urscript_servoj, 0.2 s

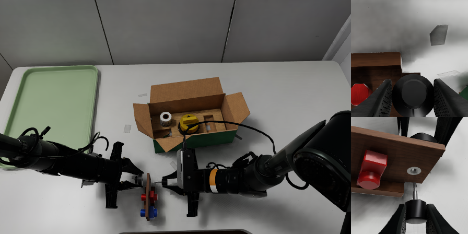R joints 38 118 -30 -42 -50 -14, 208 14 39, 16 82 -55, 96 -1 27, 16. L joints -14 108 -30 -89 43 -21, 215 92 43, 1 -71 -71, 100 -1 2, 32. Camera -1 -2 698, 53 -1 -85, -2 -100 0
servoj([0.6691, 2.0623, -0.5161, -0.7307, -0.8765, -0.2452]) # right
rq_move(214) # right
servoj([-0.2495, 1.8861, -0.5261, -1.5538, 0.7569, -0.3625]) # left
rq_move(173) # left

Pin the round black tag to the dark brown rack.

servoj([0.6694, 2.0637, -0.5147, -0.7289, -0.8758, -0.2399]) # right
rq_move(255) # right
servoj([-0.2495, 1.8986, -0.5190, -1.5698, 0.7668, -0.3460]) # left
rq_move(202) # left
